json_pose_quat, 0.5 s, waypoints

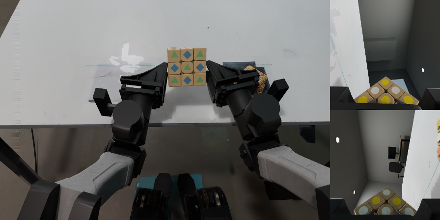R 595 -63 129, 96 23 14, 14 -1 -99, 38. L 594 43 127, 98 -17 15, -15 0 99, 38. Camera 110 48 629, 59 0 -81, -2 -100 -1
{"right": {"position": [0.595, -0.063, 0.129], "rotation": [0.582, -0.523, 0.398, -0.478], "gripper": 0.038}, "left": {"position": [0.594, 0.043, 0.127], "rotation": [0.574, 0.503, 0.416, 0.495], "gripper": 0.038}}

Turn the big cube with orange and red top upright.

{"right": {"position": [0.594, -0.049, 0.142], "rotation": [0.590, -0.513, 0.379, -0.494]}, "left": {"position": [0.594, 0.040, 0.136], "rotation": [0.590, 0.517, 0.384, 0.487]}}
